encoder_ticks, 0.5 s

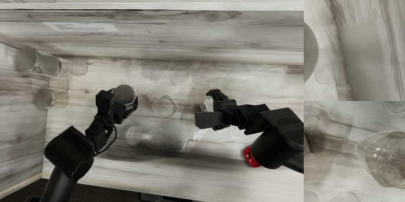R joints -36 -51 75 -128 3 53 45, 307 -82 118, 7 38 -92, 97 17 15, 100. L joints 32 34 2 -139 40 54 15, 338 234 149, 68 -19 -70, -27 -96 0, 85. Camera 312 30 842, 1 14 -99, 7 -99 -14
1639,1469,2901,589,2086,2647,2560,100,2409,2439,2067,467,2497,2659,2220,85

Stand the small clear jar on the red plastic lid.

1503,1508,3018,640,2168,2656,2714,100,2409,2439,2067,467,2497,2659,2220,44
